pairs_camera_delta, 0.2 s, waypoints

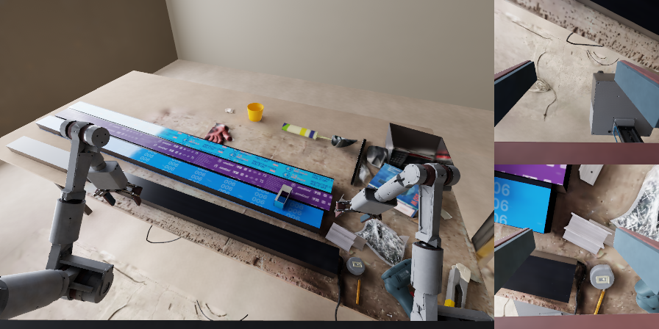R 354 184 745, -5 51 86, 98 20 -6, 78. L -409 133 728, -2 68 74, 100 0 2, 78. Base. Camera 803, 0 -71 -71

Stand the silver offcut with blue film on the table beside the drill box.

R: position x=-45 y=-20 z=+42 rotation rx=-2.2 ry=+3.6 rz=+6.0 | L: position x=+0 y=+0 z=+0 rotation rx=+0.1 ry=+0.0 rz=+0.0 | base forward=+0 left=+0 turn_left=+0.0
